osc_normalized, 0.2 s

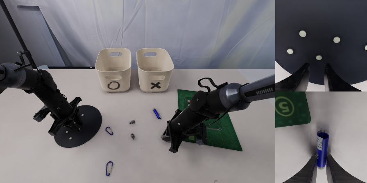R 250 -113 19, 10 32 -94, -95 33 1, 12. L 290 240 36, -6 -26 -96, 98 -22 -1, 21. Camera -9 1 493, 74 -1 -68, -1 -100 0

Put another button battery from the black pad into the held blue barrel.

[0.005, 0.007, 0.082, 0.000, 0.000, 0.000, 1.00, 0.000, 0.000, 0.000, 0.000, 0.000, 0.000, 0.59]
